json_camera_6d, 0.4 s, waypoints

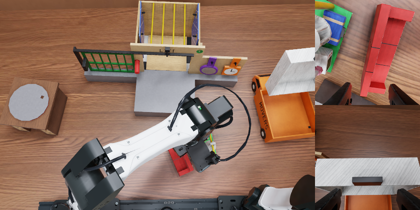R 419 -115 634, -6 -35 93, 99 -10 3, 59. L 80 112 793, -1 35 94, -83 52 -20, 36. Camera 893, 0 -33 -94
{"right": {"position": [0.419, -0.115, 0.634], "rotation": [-0.087, -0.931, -0.356, 0.994, -0.104, 0.029], "gripper": 0.059}, "left": {"position": [0.080, 0.112, 0.793], "rotation": [0.552, 0.784, -0.284, -0.834, 0.515, -0.199], "gripper": 0.036}}

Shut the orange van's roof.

{"right": {"position": [0.419, -0.115, 0.634], "rotation": [-0.089, -0.929, -0.358, 0.995, -0.103, 0.020], "gripper": 0.060}, "left": {"position": [0.078, 0.122, 0.804], "rotation": [0.380, 0.844, -0.380, -0.925, 0.359, -0.129], "gripper": 0.036}}
